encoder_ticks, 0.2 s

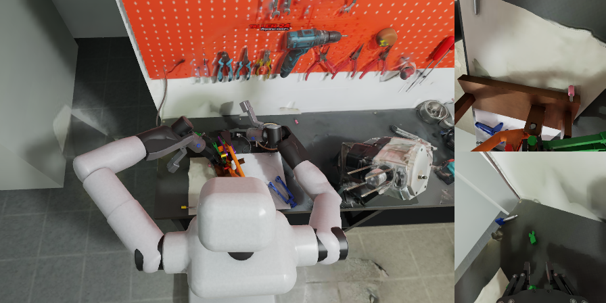R joints 41 24 -44 -68 64 42 21, 559 25 71, 34 81 -47, 57 -58 -58, 25. L joints -98 39 116 -91 99 -39 37, 392 38 104, -11 -56 -82, 90 28 -32, 14. Camera -117 42 1152, 47 -3 -88, -5 -100 1
2511,2318,1548,1271,2779,2525,2282,25,933,2491,3367,1015,3174,1600,2468,14

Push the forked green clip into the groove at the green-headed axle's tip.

2560,2305,1488,1297,2701,2484,2319,25,933,2491,3367,1015,3174,1600,2468,0
